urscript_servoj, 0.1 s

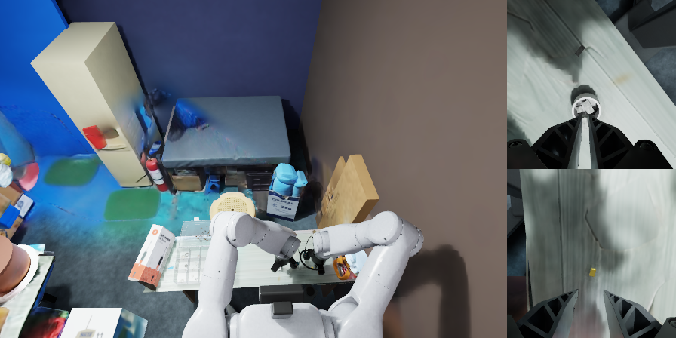R joints 35 -59 -80 -117 65 22 16, 304 -228 58, 1 0 -100, 100 0 1, 21. L joints 158 101 -130 -94 -63 23 -32, 309 -61 58, 0 0 -100, -76 64 0, 5. Camera -84 77 1257, 63 -2 -78, -4 -100 0
servoj([0.6089, -1.0232, -1.3915, -2.0380, 1.1377, 0.3795, 0.2776]) # right
rq_move(191) # right
servoj([2.7594, 1.7686, -2.2663, -1.6384, -1.0999, 0.4068, -0.5528]) # left
rq_move(240) # left

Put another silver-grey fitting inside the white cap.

servoj([0.5463, -1.0278, -1.3716, -2.0049, 1.1552, 0.3835, 0.2485]) # right
rq_move(188) # right
servoj([2.7854, 1.7704, -2.2481, -1.6344, -1.0928, 0.4050, -0.5322]) # left
rq_move(255) # left
